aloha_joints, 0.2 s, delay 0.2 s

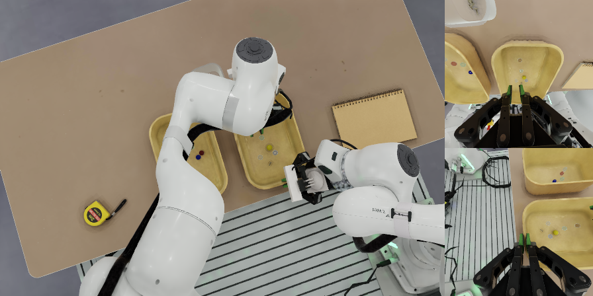R joints 61 -29 -13 -171 64 167 -100, 270 -112 65, 12 58 -81, 99 -5 11, 5. L joints -51 29 8 -84 -15 100 -36, 418 -73 100, -28 2 -96, -6 -100 -1, 16. Camera 258 66 1251, 13 -4 -99, -33 -94 0
[-0.884, 0.512, 0.144, -1.472, -0.253, 1.745, -0.626, 0.20, 1.066, -0.502, -0.233, -2.977, 1.118, 2.921, -1.752, 0.06]

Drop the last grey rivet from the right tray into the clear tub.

[-0.916, 0.506, 0.091, -1.572, -0.294, 1.787, -0.614, 0.20, 1.066, -0.502, -0.233, -2.977, 1.118, 2.921, -1.752, 0.00]
